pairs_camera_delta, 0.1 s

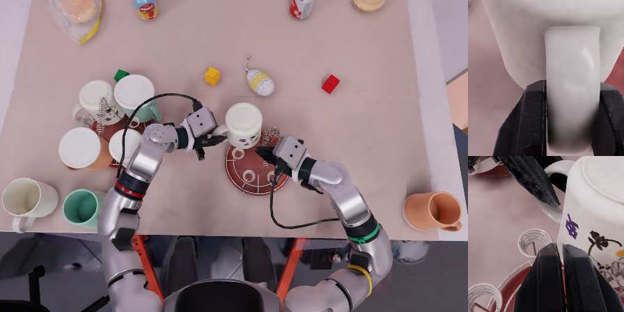R 59 -12 710, -80 -34 50, 49 -84 22, 3. L -30 -54 770, 78 -12 61, 38 87 -31, 19. Camera 853, 2 -26 -97

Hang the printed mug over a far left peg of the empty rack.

R: position x=+7 y=+1 z=+9 rotation rx=-2.0 ry=+1.0 rz=+1.2 grip=-1 | L: position x=+0 y=+2 z=+8 rotation rx=+1.9 ry=-2.5 rz=+0.7 grip=-19
